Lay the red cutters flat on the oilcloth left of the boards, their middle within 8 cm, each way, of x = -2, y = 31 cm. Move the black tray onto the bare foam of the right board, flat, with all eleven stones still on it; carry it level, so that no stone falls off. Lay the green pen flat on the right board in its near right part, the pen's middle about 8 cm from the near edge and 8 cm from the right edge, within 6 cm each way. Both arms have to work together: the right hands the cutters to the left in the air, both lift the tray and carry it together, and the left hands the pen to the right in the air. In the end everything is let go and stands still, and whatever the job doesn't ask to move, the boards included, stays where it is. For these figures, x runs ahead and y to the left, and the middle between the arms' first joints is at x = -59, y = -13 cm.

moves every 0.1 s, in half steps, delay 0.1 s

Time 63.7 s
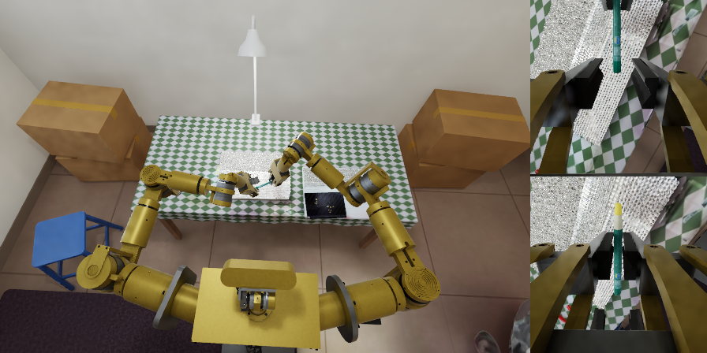C560 R512790415486596526538529412010e584714361 L492785405522589539538529412030e405708373

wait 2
R512504503498502500491e506500502
R545516514494502498491e528504509
R591530528490502496491e559510515
R638544538486504497491e591516522
R678554538484508497491e617520519
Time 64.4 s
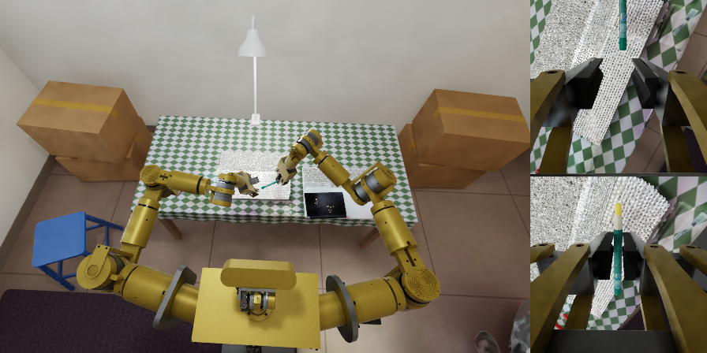C560 R524794418487597521539524411010e593715363 L492785405522589539538529412030e405708373

R707560529480510499492e639522512
R731560518480510501491e652522499
R740556499480512503491e659518483
R745550481480512505492e659514467
R741540465484514507492e654510451
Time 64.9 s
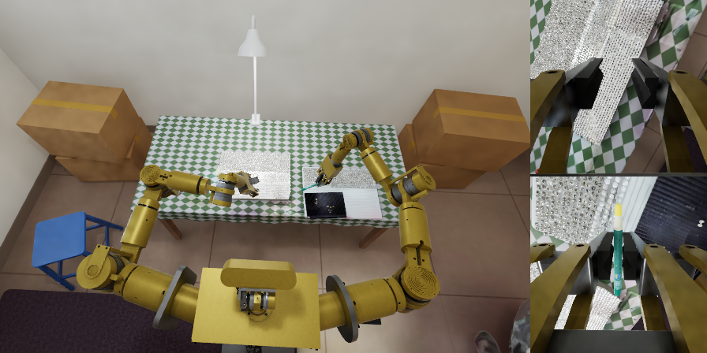C560 R578809422486599503535508407010e628720363 L492785405522589539538529412030e405708373

R724530452486516509492e643504440
R704522443488514509492e625498432
R672512440492512508492e605496431
R642506444496512506492e587494436
R604502455498510504492e562494449
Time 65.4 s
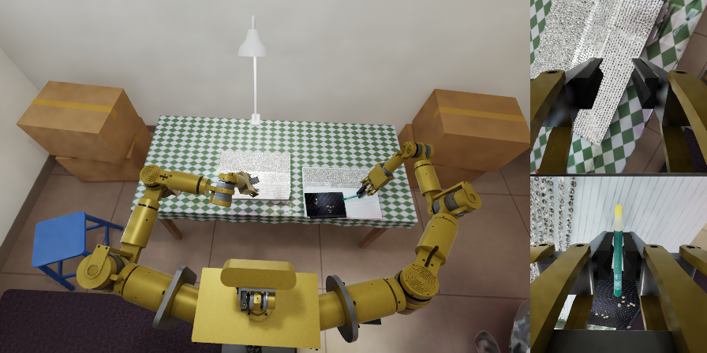C560 R628814408477597495526501403010e660721348 L492785405522589539538529412030e405708373

R563500473498506502492e533496471
R526500489e512498489
R504502498
hold
hold
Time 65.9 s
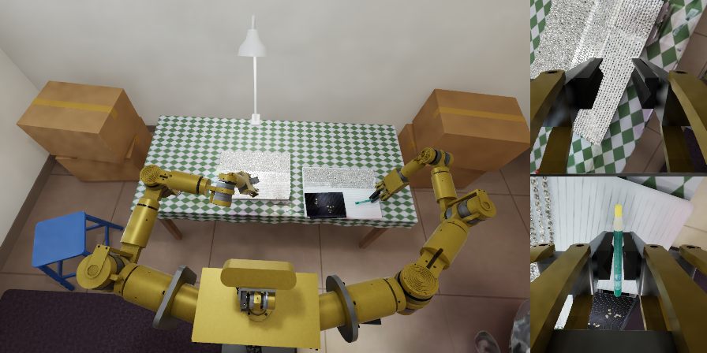C560 R640815403476597495522500402010e668720342 L492785405522589539538529412030e405708373

hold
R500506500
R500510500
R498512500
R498512500
R498512500
R500510500
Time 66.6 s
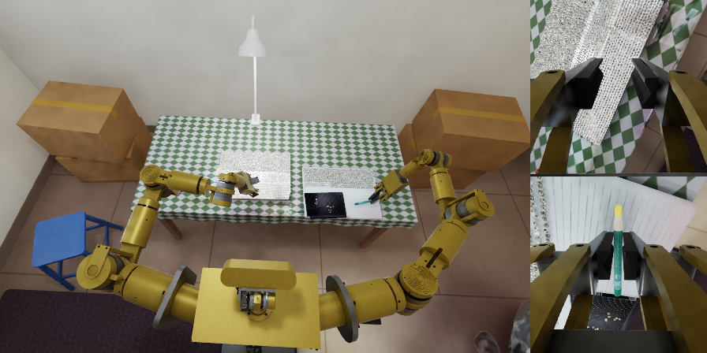C560 R640817403476597495522500402010e668721342 L492785405522589539538529412030e405708373

R500508500
R498506500
R498506500
R500506500
R500506500
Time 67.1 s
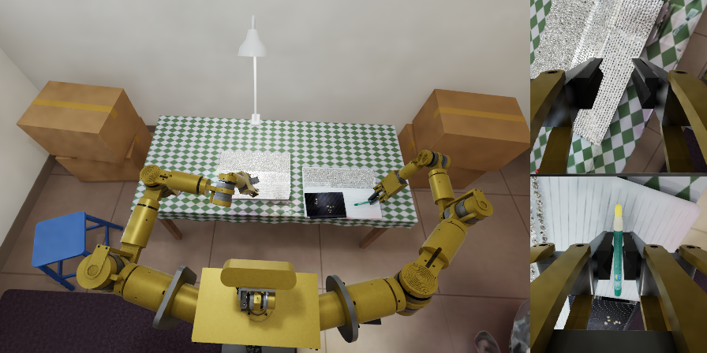C560 R640819403476597495522500402010e667722342 L492785405522589539538529412030e405708373

R498506500
R498506500
R500506500
R500506500
R500504500
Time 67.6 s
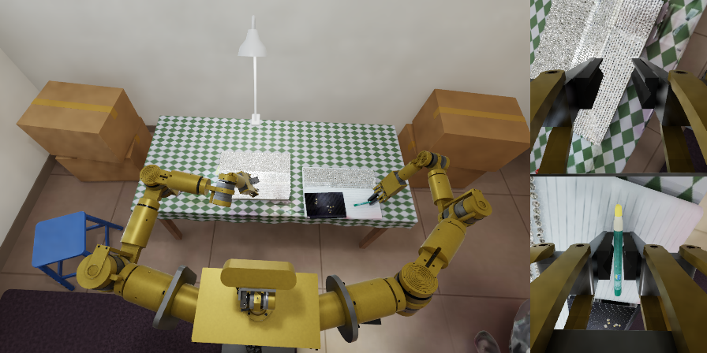C560 R640821403476597495522500402010e667722342 L492785405522589539538529412030e405708373

R498504500
R498506500
R500506500
R500504500
R498504500
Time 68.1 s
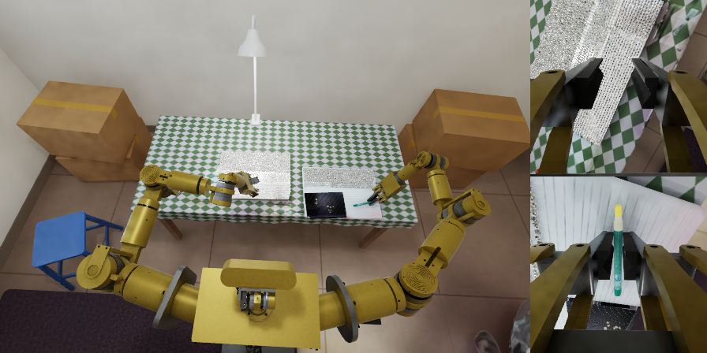C560 R640822403476597495522500402010e667723342 L492785405522589539538529412030e405708373

hold
hold
hold
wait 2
R504490502500498502524
R506480502500498502524
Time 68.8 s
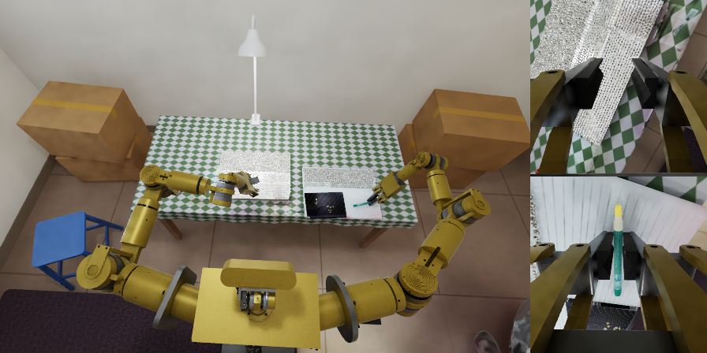C560 R640822403476597494523500403011e667723342 L492785405522589539538529412030e405708373

R510458506500502500519
R514440507
R512440509
R512448507
R508470506
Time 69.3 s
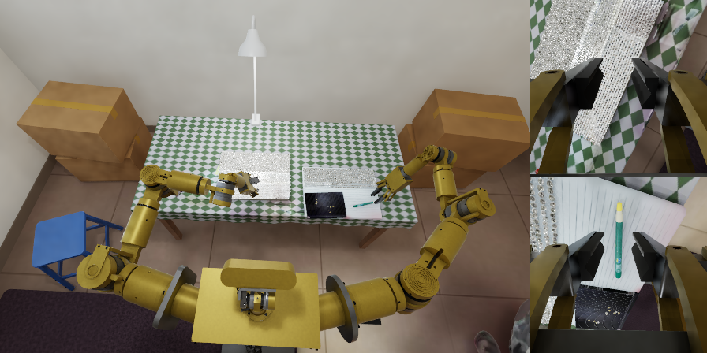C560 R642812404476597494523500403031e667719343 L492785405522589539538529412030e405708373

R502490504
hold
hold
hold
hold
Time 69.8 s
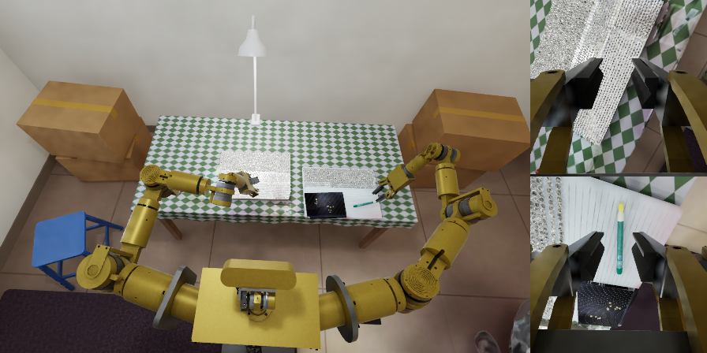C560 R643808404475597494523500403031e667717343 L492785405522589539538529412030e405708373

hold
hold
hold
hold
hold
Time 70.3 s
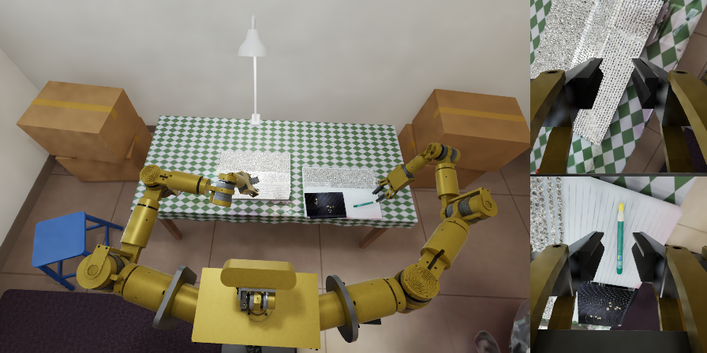C560 R643808404475597494523500403031e667717343 L492785405522589539538529412030e405708373

hold
hold
hold
hold
hold
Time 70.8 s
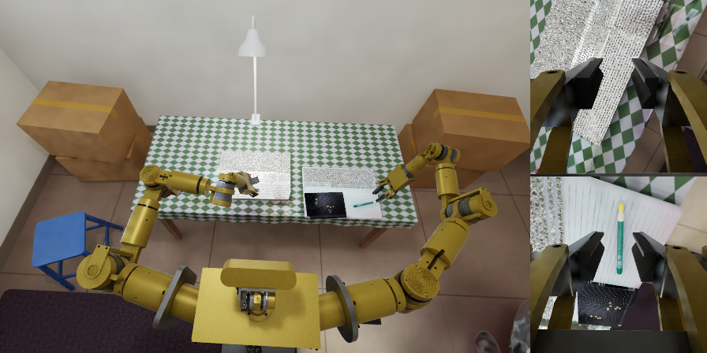C560 R643808404475597494523500403031e667717343 L492785405522589539538529412030e405708373

done
